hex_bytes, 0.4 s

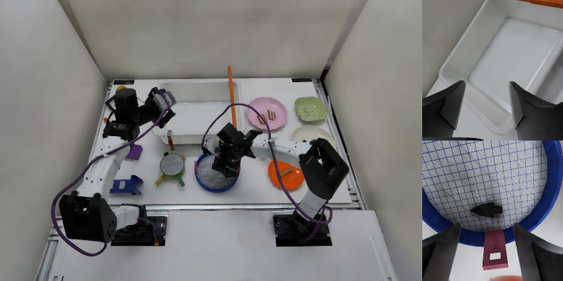R 67 902 423, -39 91 9, 21 -1 98, 68. L -154 683 561, 66 31 68, 55 41 -72, 57. Camera 959, 0 85 52, 100 0 0

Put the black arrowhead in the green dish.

7ED8088487F27F782236080080080080080080057B
